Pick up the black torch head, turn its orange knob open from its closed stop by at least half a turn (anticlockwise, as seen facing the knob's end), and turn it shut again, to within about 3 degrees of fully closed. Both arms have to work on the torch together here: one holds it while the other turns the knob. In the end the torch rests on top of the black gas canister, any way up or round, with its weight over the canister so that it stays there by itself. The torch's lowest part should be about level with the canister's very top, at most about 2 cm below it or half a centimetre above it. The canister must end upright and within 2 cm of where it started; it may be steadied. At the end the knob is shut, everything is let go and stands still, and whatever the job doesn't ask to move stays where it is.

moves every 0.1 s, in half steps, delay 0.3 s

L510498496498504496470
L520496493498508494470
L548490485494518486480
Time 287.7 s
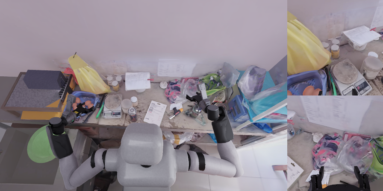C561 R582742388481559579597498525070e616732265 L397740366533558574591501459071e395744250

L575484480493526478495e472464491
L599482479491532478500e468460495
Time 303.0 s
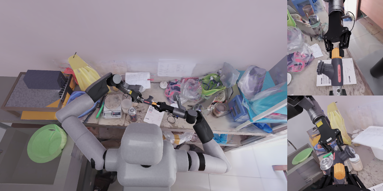C561 R510736365410516540542548577023e607745270 L492741375562577487462515409022e394686323

R502496500
hold
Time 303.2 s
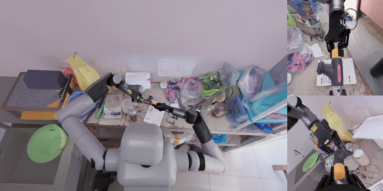C561 R510736365410516540540563566023e604748269 L492741375562577487462515409022e394686323

hold
hold
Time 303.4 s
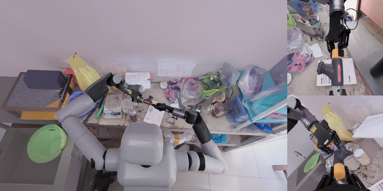C561 R510736365410516540540565565023e604748269 L492741375562577487462515409022e394686323

hold
R500498500500500500514
R500500500500500500513
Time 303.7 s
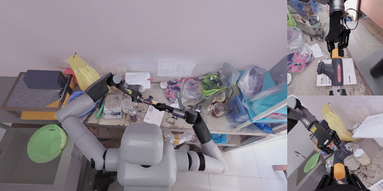C561 R510736365410516540540565565023e604748269 L492741375562577487462515409022e394686323

R512498494500500500521
R524496489500500500513
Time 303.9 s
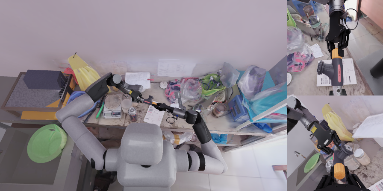C561 R510736365410516540540565565023e604748269 L492741375562577487463515409022e394686323

R543496481500500500507
R553494475 Le502482498
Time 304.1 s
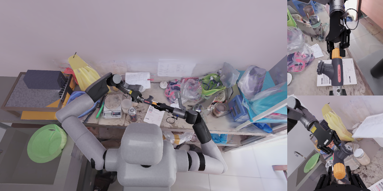C561 R511736365410516540540565565035e604748269 L492741375562577488463515409022e394686323

R536500483 Le504478498
R512504492 L496500500498498502490
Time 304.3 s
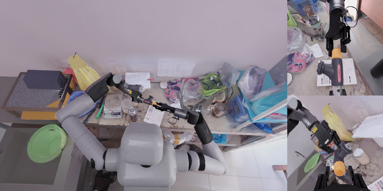C561 R514735364410515540540565565044e606746266 L492741375562577488463515409022e394686323

R506502494 L498496496490494502490
R508498494 L496496494484490504490
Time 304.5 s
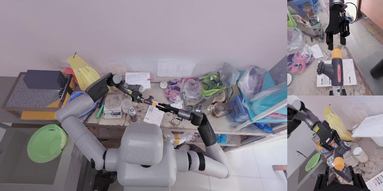C561 R518734362410515540540565565044e608744263 L492741375562577487463515409022e395685323

R514498492 L492492490472480505490
R516498490 L488486486462474507490
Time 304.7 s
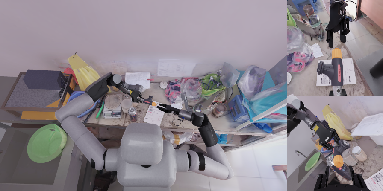C561 R519735361410515540540565565044e608743262 L492741374562577487463514408022e395684323

R514500492 L486486486458472509490
R510502494 L486486486458472507490
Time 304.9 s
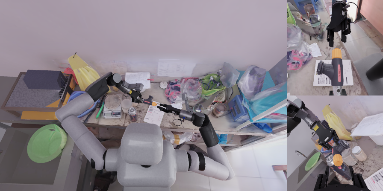C561 R521734361410515541540565565044e608742261 L491740373562577484468506406022e395684323

R506500496 L486488486458472505490
R504502498 L484488488458472505490e502484498
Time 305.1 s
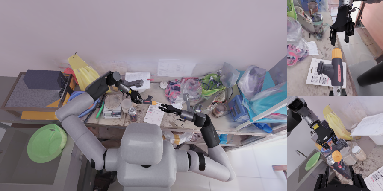C561 R522734360410515541540565565044e609742260 L490739371561576478477490403022e396683324

L484486486456472503490e500486496
L482486487456472501490
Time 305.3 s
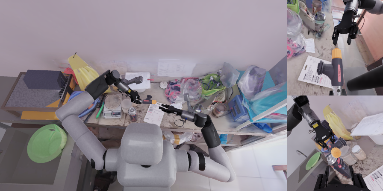C561 R523734360410515541540565565044e609741259 L489737369562573472487475404022e396683324

R500502500 L482488487456472499490
L482490487456472499490
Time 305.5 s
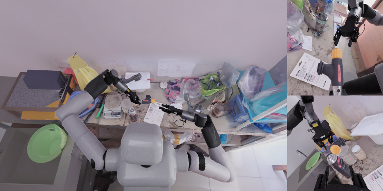C561 R523734360410515540540565565044e609741259 L488735367565569467496459409022e396682324

L482490483456472497490
L480488483456470495490
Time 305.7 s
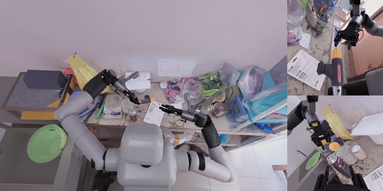C561 R523734360410515540540565565044e609741259 L487733365568563463505445417022e396682323

L478490483456470493490
R500500502 L481492481456472491490
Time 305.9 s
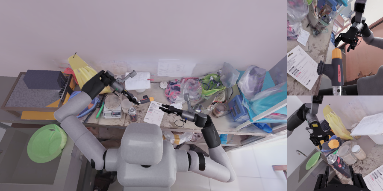C561 R523734360410515540540565565044e609741259 L486732364573556460512432427022e394683322

R502500500 L479492481456472489490e473502467
L479492481456472489490e471498461
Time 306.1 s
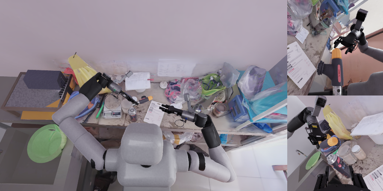C561 R523734360410515540540565565044e609741259 L484730362578547460517421441022e391685320

L475498481458472489490
L475496479460472485490
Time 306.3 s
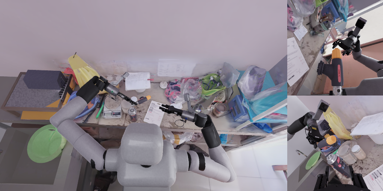C561 R523734360410515540540565565044e609741259 L482729360584537461518412456022e388687316

L471504477458470485490
L467506475458470483490
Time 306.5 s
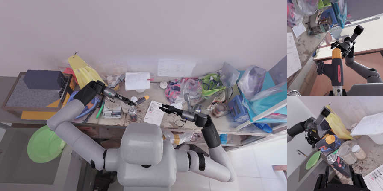C561 R523734360410515540540565565044e609741259 L480727358590527465518406472022e385688313

L465512475462472483490
L463516477466474483490e476504439
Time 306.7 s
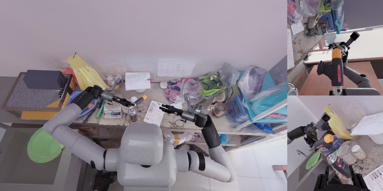C561 R523734360410515540540565565044e609741259 L478726356594517471514402488022e382689307

L467520481472478487490e481506447
L468522483478480489490
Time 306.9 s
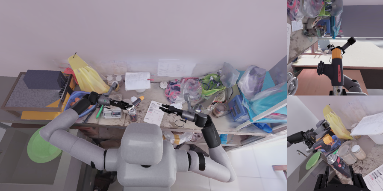C561 R524734360410515540540565565044e609741259 L475727353597507479508400503022e378691301

L476516489484486492490
L482516493488490494490
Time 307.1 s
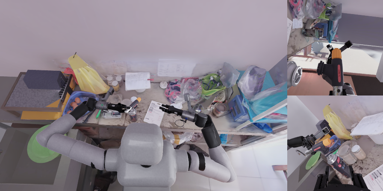C561 R524734360410515540540565565044e609741259 L471728351599500486502401514022e376692295

L492506500494494496490
L496506500
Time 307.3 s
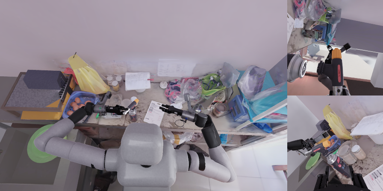C561 R524734360410515540540565565044e609741259 L468730349600496492497402520022e374693291

hold
hold
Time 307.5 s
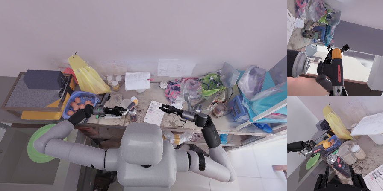C561 R524734360410515540540565565044e609741259 L467731349600494495495403522022e374694289

hold
hold
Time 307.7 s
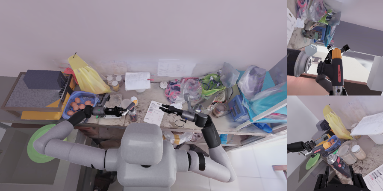C561 R524734360410515540540565565044e609741259 L467731349600494495495403523022e374694289

hold
hold
hold
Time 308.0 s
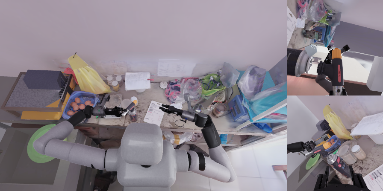C561 R524734360410515540540565565044e609741259 L467731349600493495495403523022e374694288

hold
L502504502
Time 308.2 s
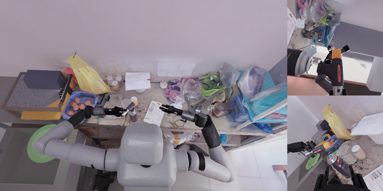C561 R524734360410515540540565565044e609741259 L467731349600493496494403524022e374694288

L502508504502500502490
L502510504
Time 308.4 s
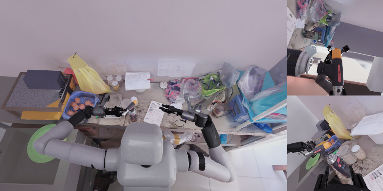C561 R524734360410515540540565565044e609741259 L467731349600493496494403524022e374694288

L500506504
L500506502
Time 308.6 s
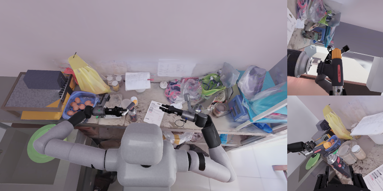C561 R524734360410515540540565565044e609741259 L467732349600493496495403523022e374694289

L498508502502502500490
L498510500
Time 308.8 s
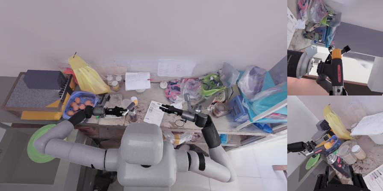C561 R524734360410515540540565565044e609741259 L467732349600494496495403523022e374693289

L500510502
L500510502
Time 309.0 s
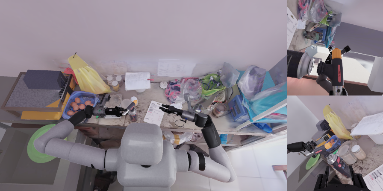C561 R524734360410515540540565565044e609741259 L467733349600494495495403522022e374694290

L500508502
L500510500
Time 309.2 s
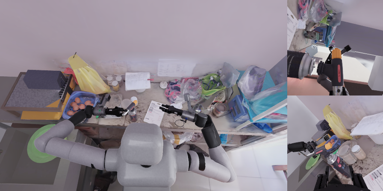C561 R524734360410515540540565565044e609741259 L467734349600494495495403522022e374694291

L500510500
L498508502
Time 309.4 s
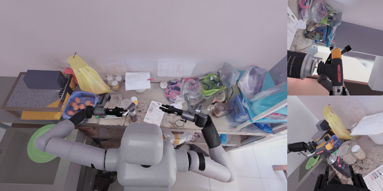C561 R524734360410515540540565565044e609741259 L467735349600494495495403522022e375694291

L498506502
L500508502
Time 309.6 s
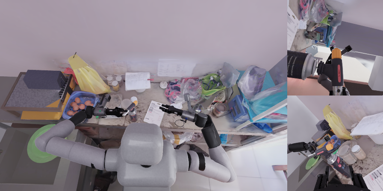C561 R524734360410515540540565565044e609741259 L467736349600494495495403522022e375694292

L500510500
L500510500
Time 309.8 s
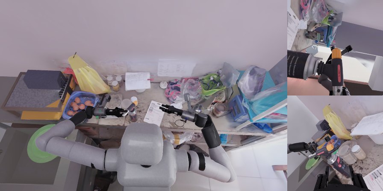C561 R524734360410515540540565565044e609741259 L467736349600494495495403522022e375694292

L500506502
hold
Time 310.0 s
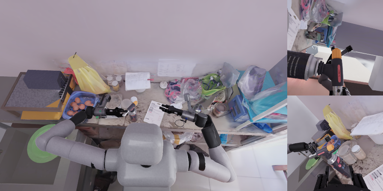C561 R524734360410515540540565565044e609741259 L467737349600494495495403522022e375694292

hold
hold
